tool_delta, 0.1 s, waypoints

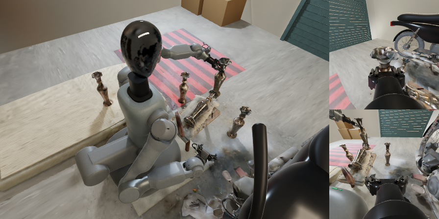R 303 1073 521, 49 59 63, 77 5 -64, 97. L 501 927 1185, 83 50 -23, -27 1 -96, 52. Camera 1479, 0 78 63, 100 0 0

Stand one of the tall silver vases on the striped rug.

L484484492497500500459
